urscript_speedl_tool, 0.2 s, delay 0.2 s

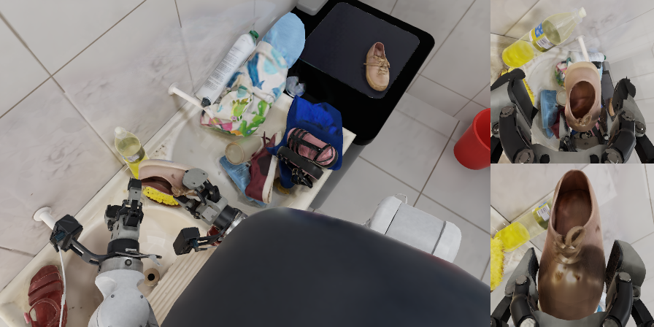R -147 698 263, -80 -20 57, 43 -85 31, 81. L -247 644 219, -16 22 96, 52 -81 27, 91. Camera 892, 0 91 41, 100 0 0

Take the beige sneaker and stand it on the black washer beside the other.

speedl(in_tool([-0.101, 0.061, -0.015, -0.01, -0.10, 0.10]), a=5) # right
rq_move(169) # right
speedl(in_tool([0.046, -0.041, -0.035, 0.00, -0.02, -0.01]), a=5) # left
rq_move(0) # left
